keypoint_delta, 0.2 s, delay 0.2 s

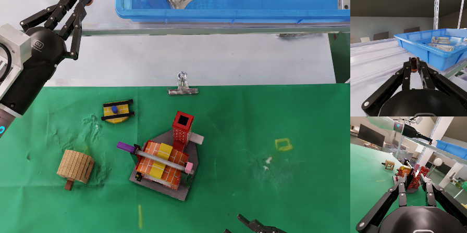R 113 725 37, -76 -1 65, 59 -42 69, 34. L -172 572 431, 52 -11 84, 85 10 -52, 14. Camera 891, 0 94 33, 100 0 0

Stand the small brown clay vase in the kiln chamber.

R500500500497502497503498503 L513507409496468494520472482
